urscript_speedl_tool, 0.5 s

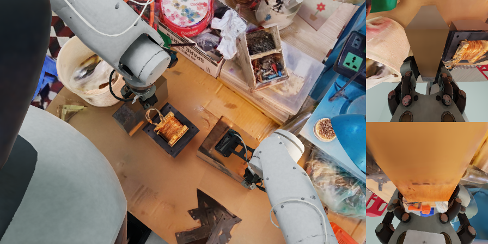R 203 1006 95, 3 100 1, 63 -2 78, 119. L -113 943 269, -12 99 -8, 74 3 -67, 43. Camera 1099, 0 98 21, 100 0 0

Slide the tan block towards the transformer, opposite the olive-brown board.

speedl(in_tool([0.014, -0.100, 0.000, 0.00, -0.01, 0.19]), a=5) # right
rq_move(84) # right
speedl(in_tool([0.000, 0.000, 0.000, 0.00, 0.00, 0.00]), a=5) # left
rq_move(255) # left
